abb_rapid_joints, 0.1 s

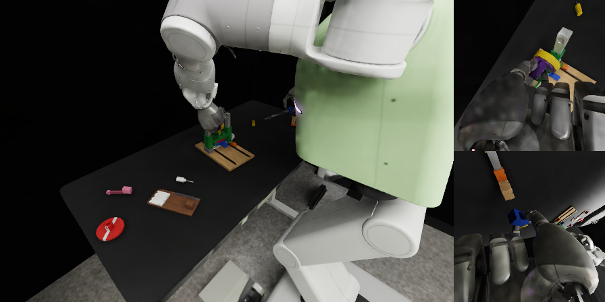R joints 122 -78 -74 92 -78 -23 4, 354 -417 95, 4 28 -96, -96 28 5, 20, tips -43 -82 195, -42 -110 196, -24 -79 96, -4 -83 91, 16 -88 80. L joints 108 -20 -46 72 90 -38 -32, 500 34 151, 40 -76 -51, -71 9 -70, 18, tips -42 81 194, -42 107 195, -25 76 99, -5 79 94, 14 82 85. Camera -67 610 564, 53 -62 -57, -76 -65 0
T_ROB_R: MoveAbsJ [122.0,-77.8,-73.5,91.7,-77.9,-23.0,4.2], vmax, fine, tool0;
T_ROB_R: g_MoveTo 20.0;
T_ROB_R: Set_thumb [-43.2,-81.7,195.2];
T_ROB_R: Set_index [-42.3,-109.6,196.3];
T_ROB_R: Set_middle [-23.9,-78.6,96.1];
T_ROB_R: Set_ring [-4.3,-82.7,90.7];
T_ROB_R: Set_little [16.3,-88.3,79.6];
T_ROB_L: MoveAbsJ [107.8,-19.8,-45.7,72.4,89.8,-38.0,-32.1], vmax, fine, tool0;
T_ROB_L: g_MoveTo 17.5;
T_ROB_L: Set_thumb [-41.6,81.0,194.3];
T_ROB_L: Set_index [-42.0,107.3,194.8];
T_ROB_L: Set_middle [-24.8,76.3,99.4];
T_ROB_L: Set_ring [-4.7,78.7,94.2];
T_ROB_L: Set_little [14.1,82.2,84.5];

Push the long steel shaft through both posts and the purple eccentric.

T_ROB_R: MoveAbsJ [120.2,-72.0,-74.3,89.5,-67.6,-24.6,1.1], vmax, fine, tool0;
T_ROB_R: g_MoveTo 0.0;
T_ROB_R: Set_thumb [-43.6,-81.1,195.4];
T_ROB_L: g_MoveTo 0.0;
T_ROB_L: Set_index [-42.2,107.8,195.0];
T_ROB_L: Set_ring [-4.8,78.8,94.1];
